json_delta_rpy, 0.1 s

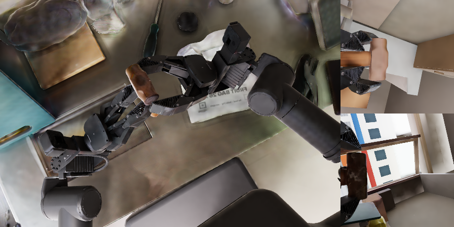R 369 -11 310, 10 89 45, 96 2 -26, 80. L 362 -16 274, 16 -87 47, -96 -3 27, 28. Camera 202 11 944, 15 -8 -99, -46 -89 0

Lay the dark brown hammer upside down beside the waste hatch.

{"right": {"position": {"x": 0.5, "y": -0.1, "z": -0.2}, "grip": 1.00}, "left": {"position": {"x": -0.5, "y": -0.1, "z": 0.5}, "grip": 0.00}}
